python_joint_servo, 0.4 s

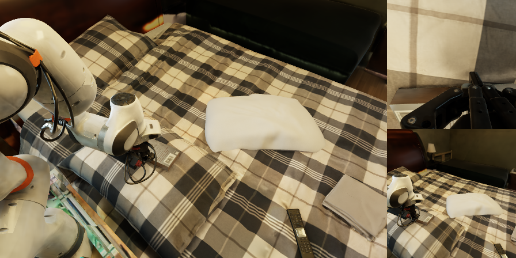R joints -36 4 45 -164 -12 167 9, 348 76 444, 0 0 -100, -19 98 0, 0. Camera 117 -393 1230, 48 42 -77, 66 -75 0
arm.servo_j([-0.631, 0.071, 0.787, -2.857, -0.215, 2.921, 0.166])
arm.gripper.move(0.000)

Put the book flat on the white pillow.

arm.servo_j([-0.617, 0.119, 0.748, -2.810, -0.316, 2.902, 0.236])
